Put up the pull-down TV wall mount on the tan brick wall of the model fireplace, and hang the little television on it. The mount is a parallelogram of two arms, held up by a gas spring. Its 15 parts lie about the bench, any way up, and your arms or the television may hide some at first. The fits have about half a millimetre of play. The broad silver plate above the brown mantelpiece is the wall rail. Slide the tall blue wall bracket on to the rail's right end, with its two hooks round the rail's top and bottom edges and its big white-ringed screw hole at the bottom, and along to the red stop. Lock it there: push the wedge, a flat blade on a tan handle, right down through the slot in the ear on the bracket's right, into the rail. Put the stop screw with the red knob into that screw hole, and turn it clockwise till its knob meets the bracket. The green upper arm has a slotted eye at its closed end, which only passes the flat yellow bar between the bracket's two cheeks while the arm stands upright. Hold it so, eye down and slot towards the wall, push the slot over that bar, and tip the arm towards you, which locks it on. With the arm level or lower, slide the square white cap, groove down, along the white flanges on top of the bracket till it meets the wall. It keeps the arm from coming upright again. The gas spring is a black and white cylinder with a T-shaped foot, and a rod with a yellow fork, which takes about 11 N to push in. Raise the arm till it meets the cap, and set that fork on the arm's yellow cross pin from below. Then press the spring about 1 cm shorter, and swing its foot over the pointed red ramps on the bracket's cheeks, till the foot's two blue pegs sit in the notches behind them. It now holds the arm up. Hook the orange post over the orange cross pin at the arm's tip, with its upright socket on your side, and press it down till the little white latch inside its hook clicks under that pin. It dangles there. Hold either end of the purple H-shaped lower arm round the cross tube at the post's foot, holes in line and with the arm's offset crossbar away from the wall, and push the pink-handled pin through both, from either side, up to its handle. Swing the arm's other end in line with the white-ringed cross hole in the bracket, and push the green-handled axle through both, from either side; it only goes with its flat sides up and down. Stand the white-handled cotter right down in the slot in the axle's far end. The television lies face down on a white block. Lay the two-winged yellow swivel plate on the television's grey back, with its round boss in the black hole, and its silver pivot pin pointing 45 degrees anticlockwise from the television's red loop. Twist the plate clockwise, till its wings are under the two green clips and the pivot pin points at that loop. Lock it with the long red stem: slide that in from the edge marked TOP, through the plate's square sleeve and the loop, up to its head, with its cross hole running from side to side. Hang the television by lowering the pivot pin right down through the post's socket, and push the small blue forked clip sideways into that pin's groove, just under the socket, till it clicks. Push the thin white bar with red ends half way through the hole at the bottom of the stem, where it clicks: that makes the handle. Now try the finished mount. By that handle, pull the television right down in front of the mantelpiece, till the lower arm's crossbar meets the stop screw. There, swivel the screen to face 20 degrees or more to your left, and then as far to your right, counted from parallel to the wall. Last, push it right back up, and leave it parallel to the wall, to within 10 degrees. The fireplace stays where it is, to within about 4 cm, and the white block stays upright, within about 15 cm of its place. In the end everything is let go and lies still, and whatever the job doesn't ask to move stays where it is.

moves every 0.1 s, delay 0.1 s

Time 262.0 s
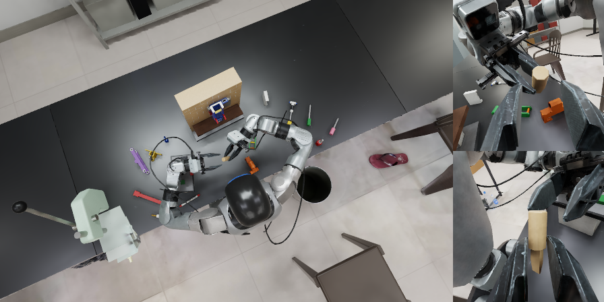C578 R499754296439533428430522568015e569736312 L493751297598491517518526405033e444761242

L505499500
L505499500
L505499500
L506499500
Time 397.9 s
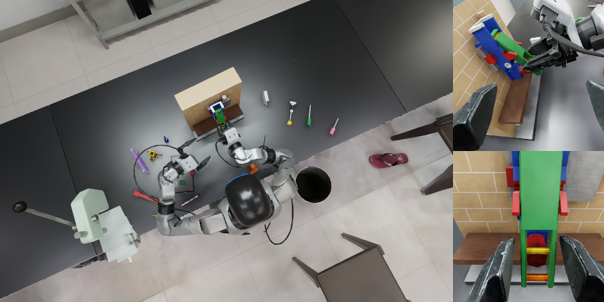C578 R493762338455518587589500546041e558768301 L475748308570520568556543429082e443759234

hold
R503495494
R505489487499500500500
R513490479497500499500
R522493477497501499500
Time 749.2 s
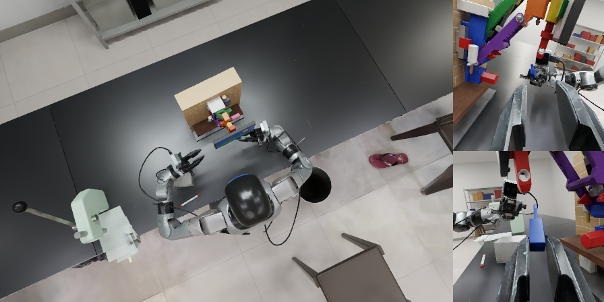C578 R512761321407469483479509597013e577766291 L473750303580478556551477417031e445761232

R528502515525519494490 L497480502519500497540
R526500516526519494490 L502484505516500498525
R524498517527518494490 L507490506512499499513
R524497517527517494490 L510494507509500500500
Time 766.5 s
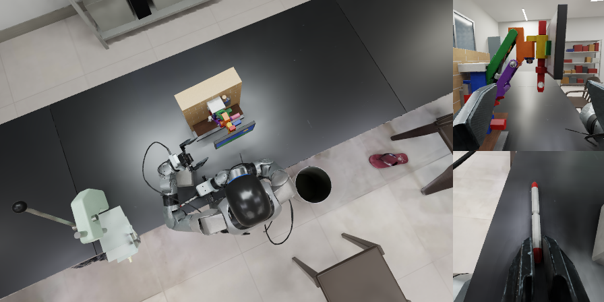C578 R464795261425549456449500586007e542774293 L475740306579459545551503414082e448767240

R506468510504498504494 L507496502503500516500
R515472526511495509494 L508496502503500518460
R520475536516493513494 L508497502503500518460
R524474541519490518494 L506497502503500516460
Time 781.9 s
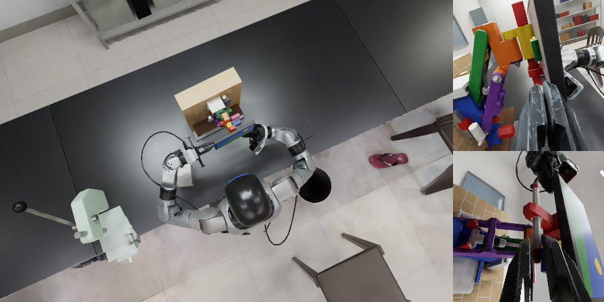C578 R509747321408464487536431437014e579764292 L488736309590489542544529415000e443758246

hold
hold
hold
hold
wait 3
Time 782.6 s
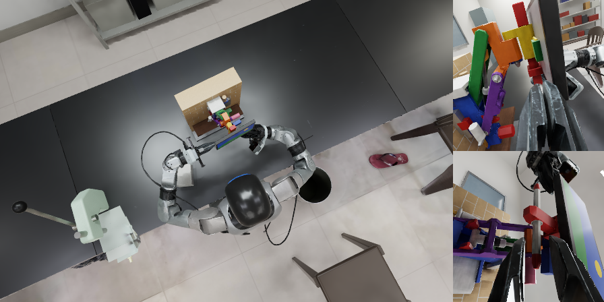C578 R509747321408464487536431437020e579764292 L488736310590489542544529415000e443758246

hold
R509503502 L493501502
R517506504 L486501503
R524510506498500498500 L479502498499499501500
R527511506495500497500 L476502491
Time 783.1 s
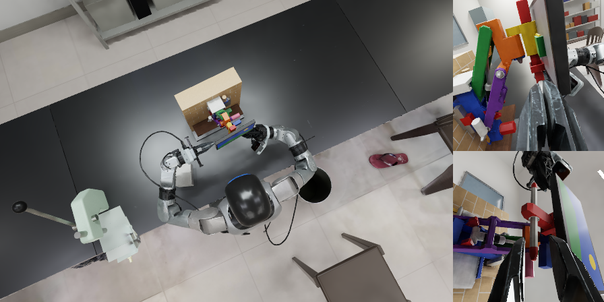C578 R512747321408463486537431437020e581763291 L485736310590489542544528415000e443758245

R521510500487498495500 L477507481493499503500
R514509495481497494500 L480512475488500505500
R508505491475495493500 L484516470482500507500
R505504491472494492500 L488517468481501507500
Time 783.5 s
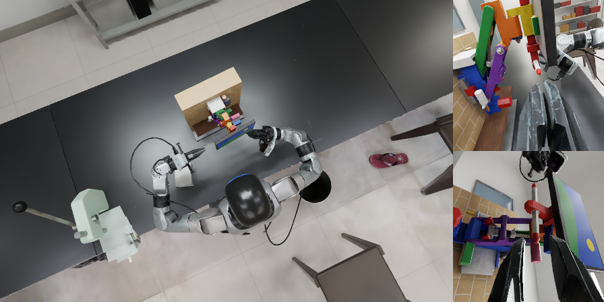C578 R519751321406467489533420450020e585760289 L477741303589499545544521413000e441754238

R504502492470493492505 L489514471482500506500
R504503493469493492505 L490511475485500505500
R504505494468494491500 L492507481488500504500
R504504495467494492500 L493506485491500504500
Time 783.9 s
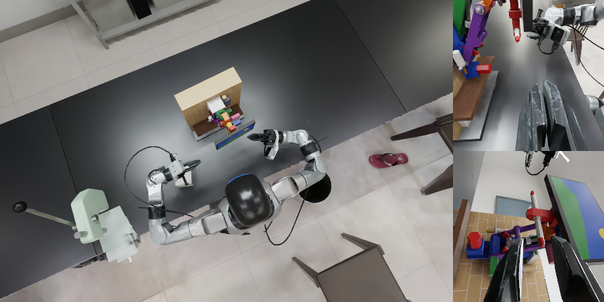C578 R520753317403476492525404487024e588754289 L472747293588518544544503410000e441745227

R504503496467494492500 L495503490494500502500
R503503498467494492500 L496502493496500501500
R503502499467494492500 L497499496
R503503500467495492500 L498499498e500492498
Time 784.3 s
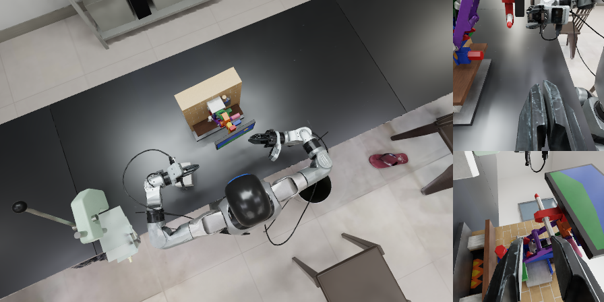C578 R521753316402483492515403520024e590747291 L471749290588522542543500410000e441742225

R503504501467495491500 L498499500e500492499
R502504502467496491500
R502504504467496491500
R503505505466496490500 L498499501
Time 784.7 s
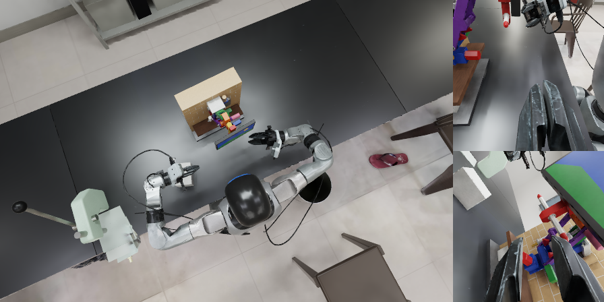C578 R520753315401490488502416554024e588738296 L471748289588523541542499409000e441741224

R503505507466496490500 L498499501
R504505508466497489500 L498500500
R503504508466497489500
R502504509467497489500
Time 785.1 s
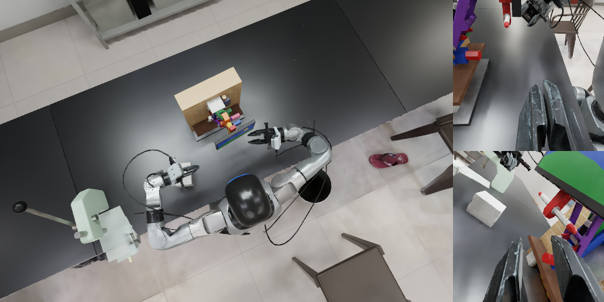C578 R520752316402496482488442580024e585733300 L471748289588523541542499409000e441741224

R501502509467496489500
R500500508468496489500
R500497508468495489500
R499496507468495489500
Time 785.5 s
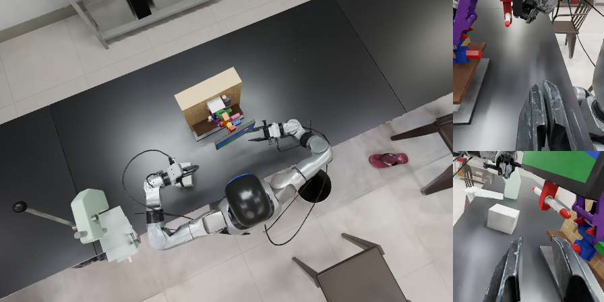C578 R520752319403501477477479595025e584730300 L471749289588523541543499410000e441741224

R498493508469495490500
R498491508471495491500
R498491508473495492500
R498491509476496492500
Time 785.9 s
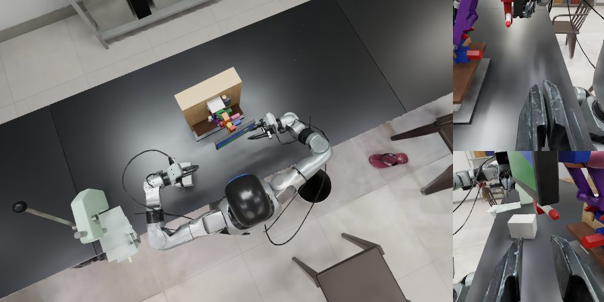C578 R518749320405501469470517594025e583727301 L471748289588523542543499410000e441740224

R499491509480497493500
R499491509483497494500
R499492508487498496500e497505504 Le500494500
R499492508490499497500e498506503 Le500494500
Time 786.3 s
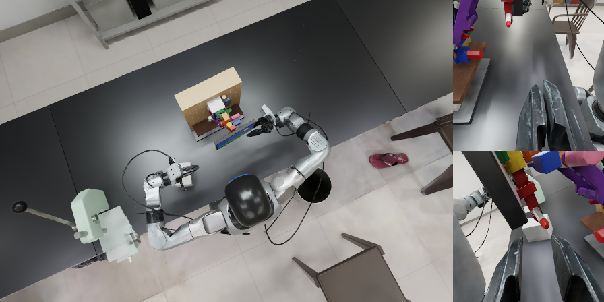C578 R517746322407500463467545583025e581727303 L471748289588523542543499410000e441740224

R501493506494500498500
R500492505
R501496504
R501496504
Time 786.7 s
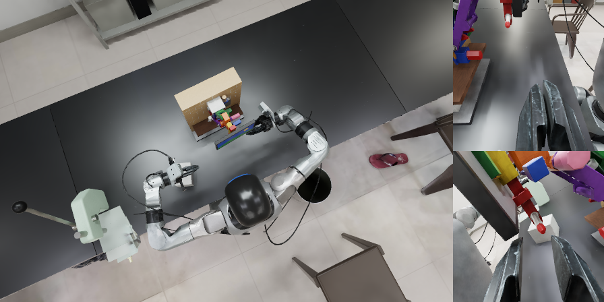C578 R516745323407499463468552579025e581728304 L471748289588523541543499410000e441739224

R501497503
R501497503
R501497503
R501497503
R501497503
R501497503
R501497503
R501497503
R501498502
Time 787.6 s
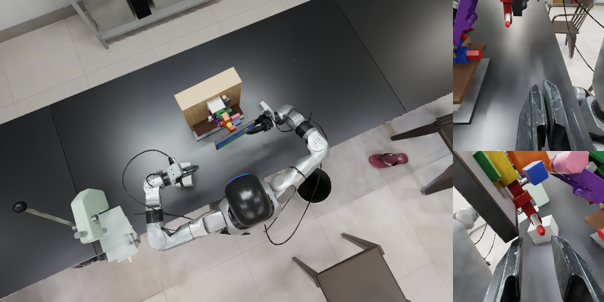C578 R517745323407499463468551580025e581728304 L471748289588523541543499410000e441739224

hold
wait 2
R497500500
R494500499
R492500498
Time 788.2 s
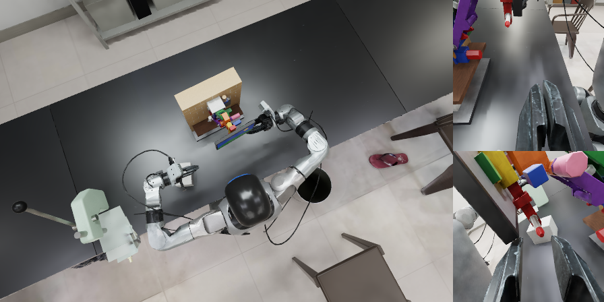C578 R516745324407500463468550580025e581728304 L471748289588523541543499410000e441739224

R492500497
R493499497
R493499498
R493499498e501508500
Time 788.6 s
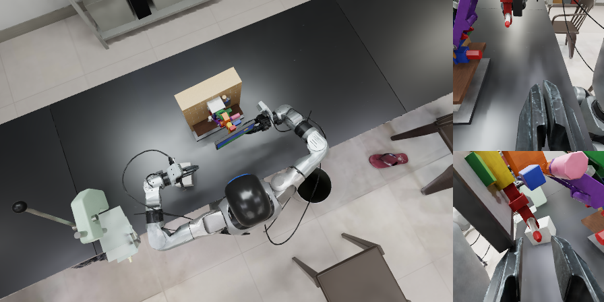C578 R514745324407501464469550581025e580729304 L471748289588523541543499410000e441739224

R493499498e501509500
R494499497
R494496498
R495500497
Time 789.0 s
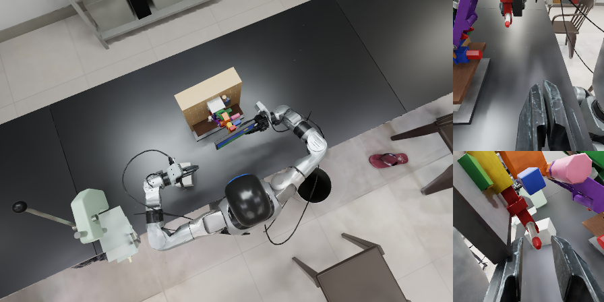C578 R512744323407500464469550581025e580731304 L471748289588523541543499410000e441739224

R495500497
R494500497
R494500497
R496499496499500500495
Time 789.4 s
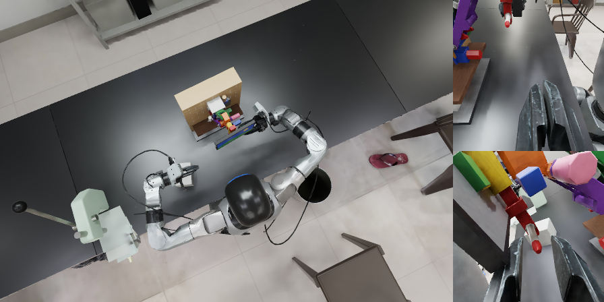C578 R511745323407500464469550581025e580731304 L471748289588523541543499410000e441739224

R497499494499500500495e504506497
R498499493499500500490e505507496
R499499495500500500490
R498496497501499501492
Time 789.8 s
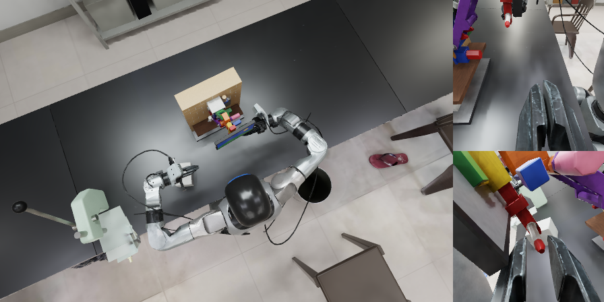C578 R510745321407500465470551580015e581732304 L471748289588523541543499410000e441739224

R499499499501499500494
R500500499500500500495
R500500499500500500495
R499500499500500500495
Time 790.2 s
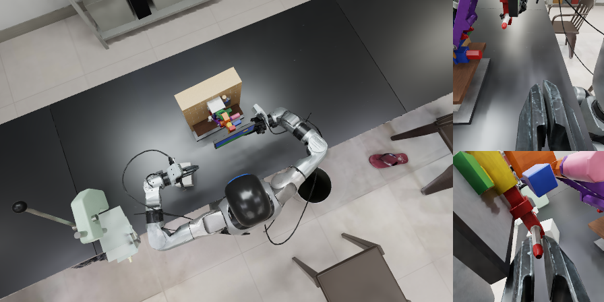C578 R510744321407500463468550580008e581733304 L471748289588523541543499410000e441739224

R500501500500500500495
R500501500500500500505
R502505496
R504508491
R506511488
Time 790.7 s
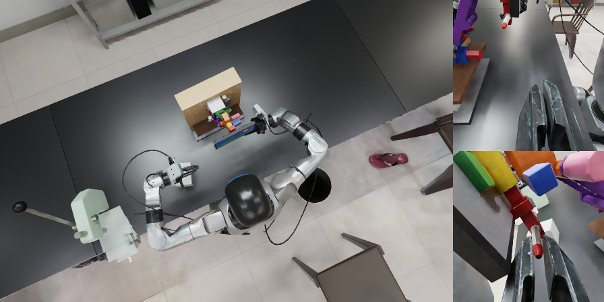C578 R510745320407499464468550581008e582733303 L471748289588523541543499410000e441739224

R504509491
R503510492
R503512491
R505515489
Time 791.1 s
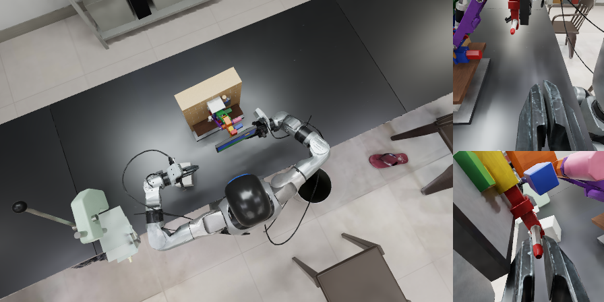C578 R512748317407499464468550581008e584733301 L471748289588523541543499410000e441739224

R505516489
R504514491e506507494
R504515492e505509494
R503515493
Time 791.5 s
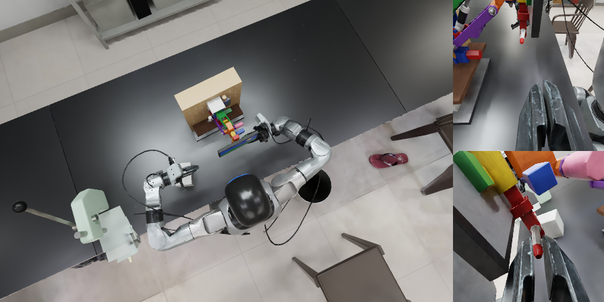C578 R514752314407498464468551580008e585734300 L471748289588523541543499410000e441739224

R502515493
R502516493
R502515494
R502516495
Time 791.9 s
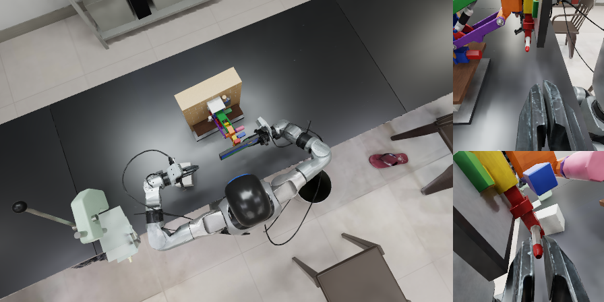C578 R515757312407499463467549581008e586737299 L471748289588523541543499410000e441739224

R502518495
R502520496
R503521496
R502518496
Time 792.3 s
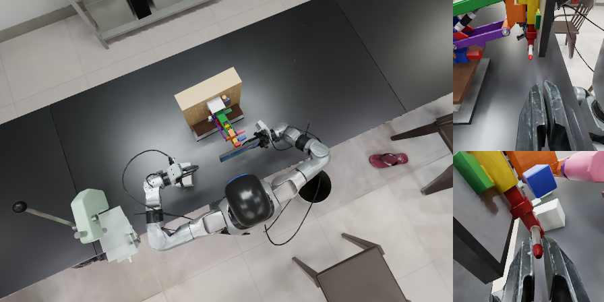C578 R515761310407498463467549580008e586740298 L471748289588523541543499410000e441739224

R502518497
R501519498
R501521499
R501521500
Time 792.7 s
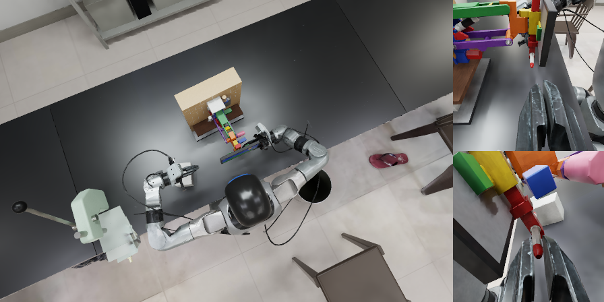C578 R515766309407498462466549580008e585743299 L471748289588523541543499410000e441739224

R501518500
R500517501
R500516501
R499516501
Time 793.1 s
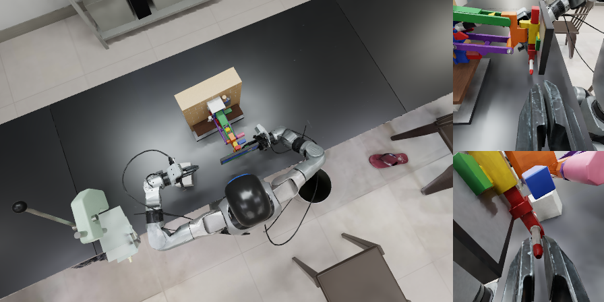C578 R515771310408498462466549580008e584747299 L471748289588523541543499410000e441739224

R499515502
R499514502
R500512502
R499510502
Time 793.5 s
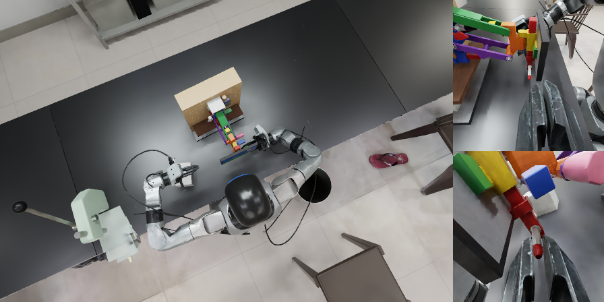C578 R515776311407499462467550580008e582751299 L471748289588523541543499410000e441739224

R499509502
R499508502
R499508502
R499507502
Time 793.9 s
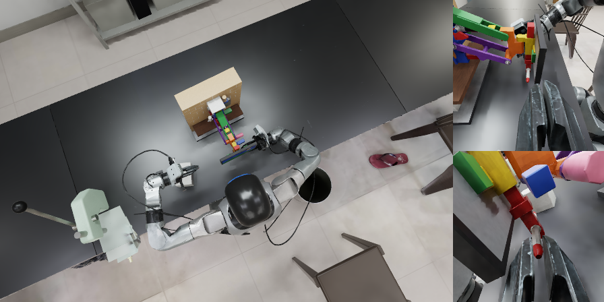C578 R515778312407499463467550580008e581752300 L471748289588523541543499410000e441739224

R499507501
R499505500
R499505501
R498505501
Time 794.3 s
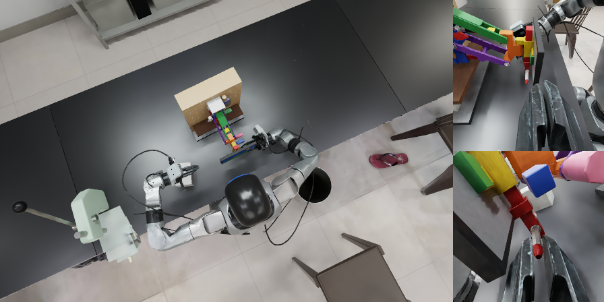C578 R515780312407499463467550580008e580754300 L471748289588523541543499410000e441739224

R498507501
R499506501
R499506502
R498506502
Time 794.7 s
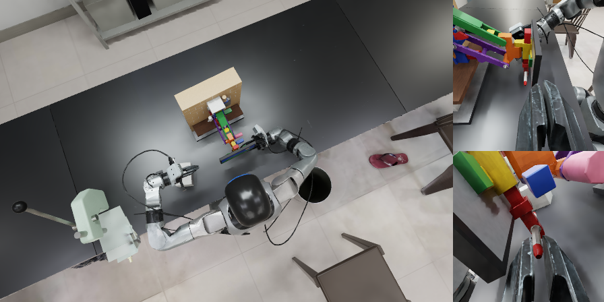C578 R514782313407499463468550580008e579755300 L471748289588523541543499410000e441739224

R498506502
R499505501
R499504501
R499503500
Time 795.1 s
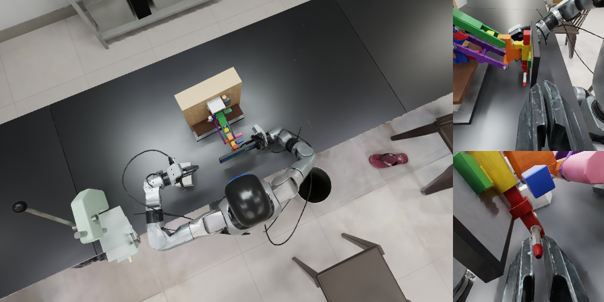C578 R514782313407499462467550580008e577756300 L471748289588523541543499410000e441739224

R499503499
R499503499
R499503500
R499503499
R499503499
R499503499
R499503500
R499503499
R499503499
R499503500
R499503500
R499503500
R499503499
R499503500
R499503499
R499503499
R499503499
R500503500
R499503500
R499503499
R499503499
R499503499
R500503500
R500503500
R500503500
R500503500
R499503500
R499504500
R498506501
R498505501
R499505501
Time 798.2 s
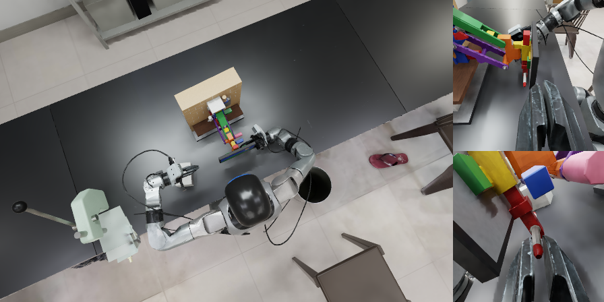C578 R514782313408498461465549580008e577756301 L471748289588523541543499410000e441739224

R499505501499502498500
R499505501499502498500
R499504501499502498500
R499504501499502498500
R499505501499502498500
R499505501499502498500
R499504501499502498500
R499504501499502498500
R499505501499502498500
R499505501499502498500
R499504501499502498500
R499504501499502498500
R499504500499502498500
R499505501499502498500
R499505501499502497500
R500505502500502497500
R499505501499502498500
R500505502500503497500
R499505501500502498500
R499503499499505498507
R500501498499508498500
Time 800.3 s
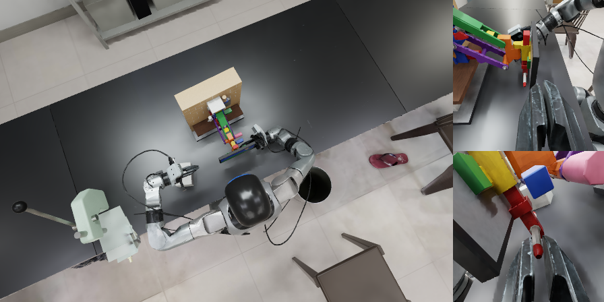C578 R514783313408498462466549580008e578756300 L471748289588523541543499410000e441739224

R499500496499511498500
R499500496499512499500
R498500496499512499500
R497500496499513500500
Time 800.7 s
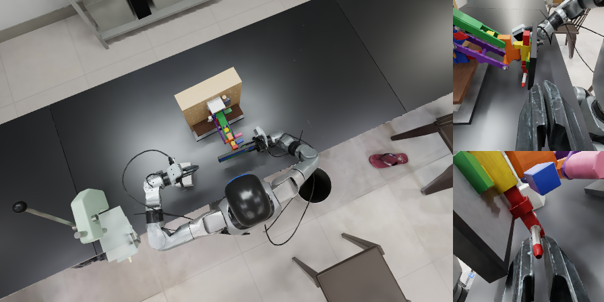C578 R514782312404500473476550583008e581755298 L471748289588523541543499410000e441739224

R497500495499514500500
R497500496499512500500
R497500496499512500500
R497501496499512500500
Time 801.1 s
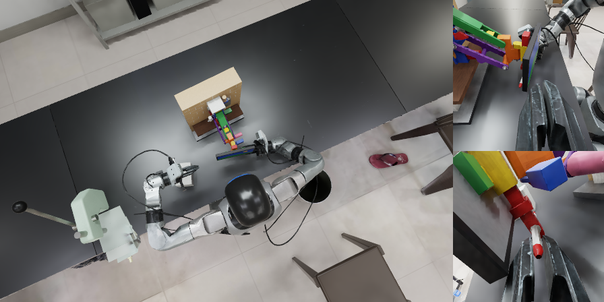C578 R513782311401500487489550586008e585754294 L471748289588523541543499410000e441739224

R498501497499512500500
R498500498500510500500
R499500498500506499500
R499501499499503499500
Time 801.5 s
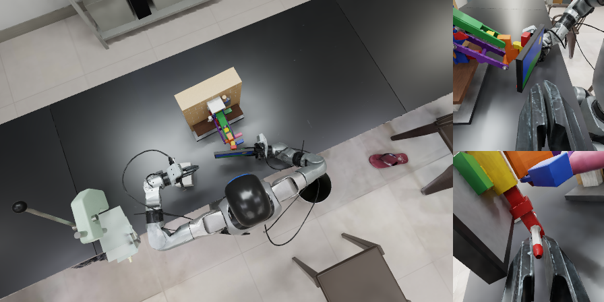C578 R512782310400499499498550587008e587754291 L471748289588523541543499410000e441739224

hold
hold
hold
hold
hold
